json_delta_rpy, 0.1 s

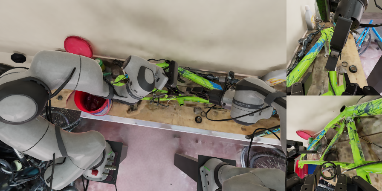R 405 -116 226, 30 78 -54, 0 -57 -82, 34. L 411 -69 244, 0 -82 -57, -100 0 0, 62. Camera 103 100 1007, 29 4 -96, 15 -99 0

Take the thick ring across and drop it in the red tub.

{"right": {"grip": 0.00}, "left": {"position": {"x": -0.4, "y": -2.1, "z": -1.8}, "grip": 0.72}}
